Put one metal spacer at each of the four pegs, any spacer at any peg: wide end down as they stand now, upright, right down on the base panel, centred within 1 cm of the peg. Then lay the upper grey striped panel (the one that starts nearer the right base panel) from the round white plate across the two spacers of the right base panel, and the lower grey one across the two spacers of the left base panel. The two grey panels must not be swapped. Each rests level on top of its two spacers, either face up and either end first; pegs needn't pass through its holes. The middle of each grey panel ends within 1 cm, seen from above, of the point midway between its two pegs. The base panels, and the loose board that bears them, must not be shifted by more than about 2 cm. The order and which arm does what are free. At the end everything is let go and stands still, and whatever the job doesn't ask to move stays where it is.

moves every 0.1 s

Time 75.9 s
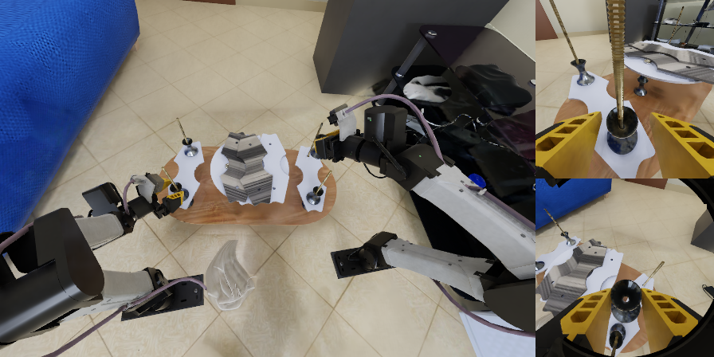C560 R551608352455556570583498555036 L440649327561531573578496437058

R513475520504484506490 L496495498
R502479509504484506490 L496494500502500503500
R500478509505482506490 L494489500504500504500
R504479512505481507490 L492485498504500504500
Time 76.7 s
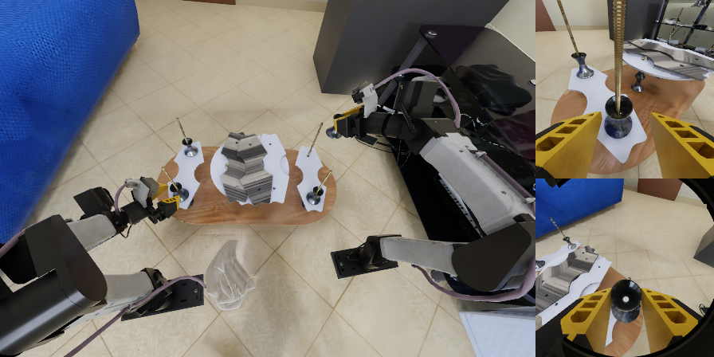C560 R564603368441550564573500568036 L438649322561533572578492438058

R493482511506483507490 L494485503507501505500
R492484508506484507490 L494485503506501504500
R491482503506486506490 L495486504506501504500
R488482501506488506490 L495486506506501505500
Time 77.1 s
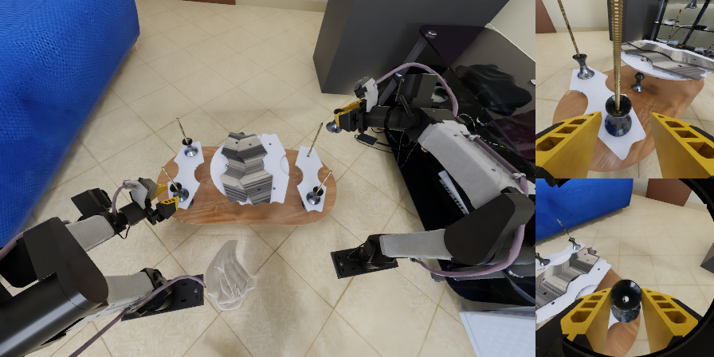C560 R565603373435547559567501574036 L437648321561532573578492438058

R486484500505490505490 L495487506505501505500
R485486500504492505490 L495488506505501504500
R485487501503493505490 L495488506505501504500
R486487500503493505490 L496491505504500504500
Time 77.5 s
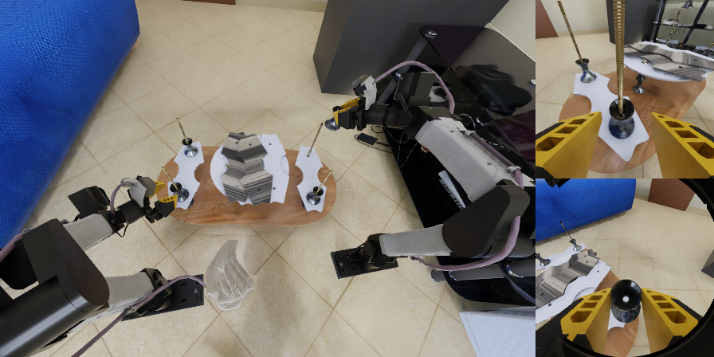C560 R564603375433546558565500576036 L436646323560532573578496437058

R485488499502493504490 L498494503503500502500
R484488497502493504490 L499498501
R485486495502493504490
R486486494503494504490
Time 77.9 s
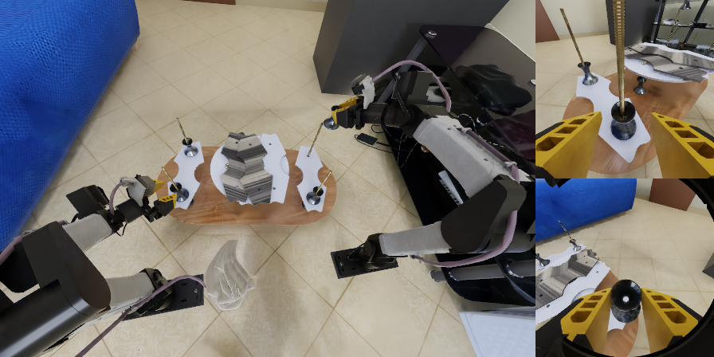C560 R563604377432546558565500576036 L436645323560531574578498437058

R487486494503494504490
R487486493502494504490
R487488492501494504490
R489488493502495504490
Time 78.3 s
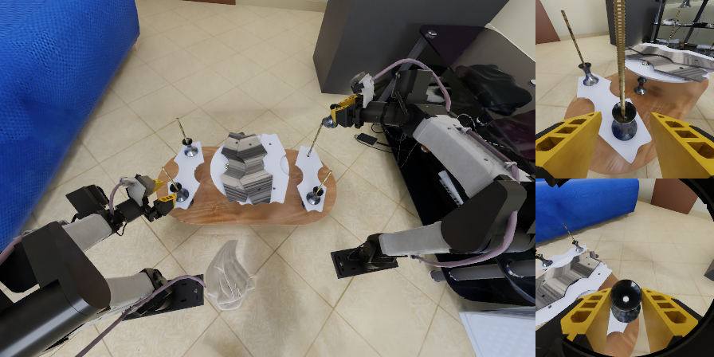C560 R561602376430544557563500578036 L436645323560531574578499437058

R493491495501496503490
R496494496
R498494498
R499497498
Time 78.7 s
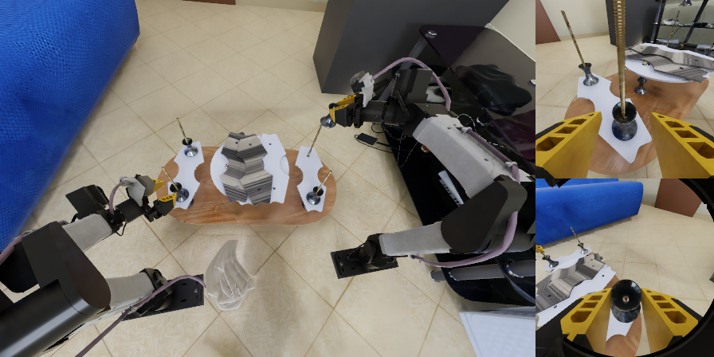C560 R560601375427542555560501580036 L436645323560531574578499437058

R500497499
R501498499
R501498499
R501498499
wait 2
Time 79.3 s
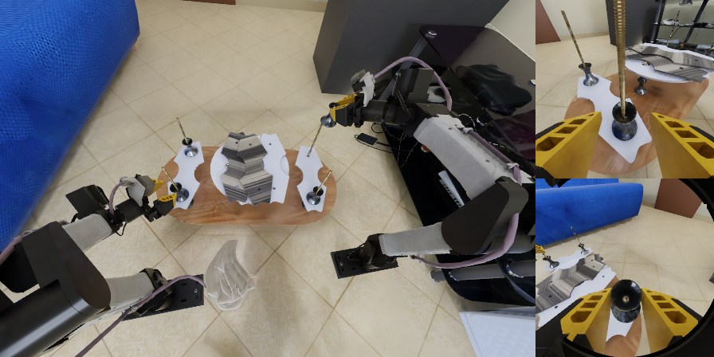C560 R560600375427541555560500580035 L436645323560531574578499437058

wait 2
R499501502
R498501503
R496502505
R493504507
R493507509
R495511511
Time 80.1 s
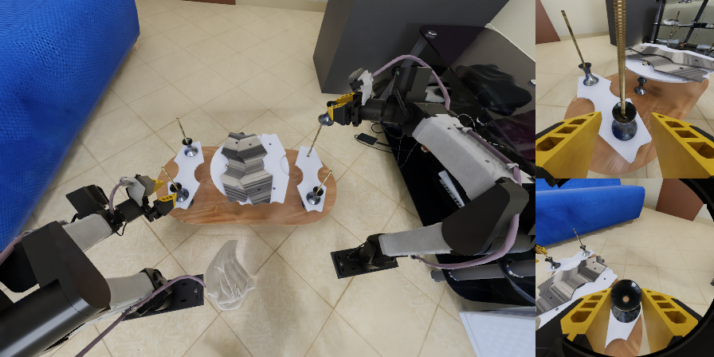C560 R557599375426540554559499581035 L436645323560531574578499437058

R498515510498502499490
R499518509497502499490
R500518507497502499490
R501519506497502499490
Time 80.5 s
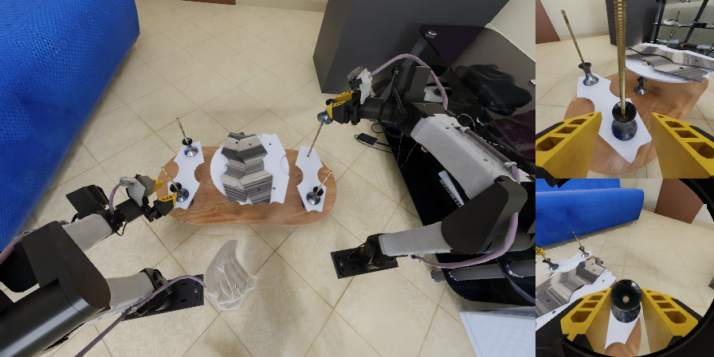C560 R557598376426539555559498580035 L436645323560531574578499437058

R501521506496502499490
R501522505495502499490
R501525504495502498490
R501526504495502498490
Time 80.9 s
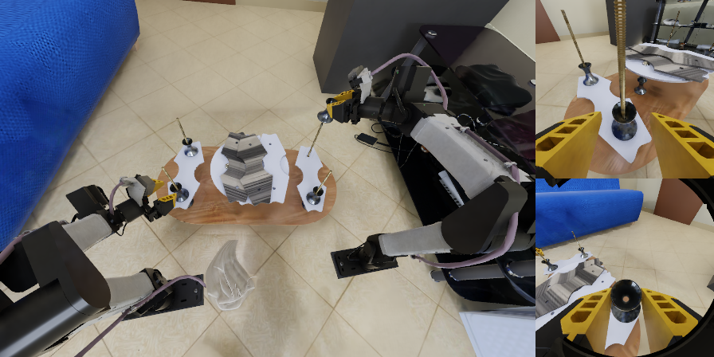C560 R557598377426538556560497580035 L436645323560531574578499437058

R501528504495502498490
R501529504494501499490
R501530503494501499490
R500531504494501499490
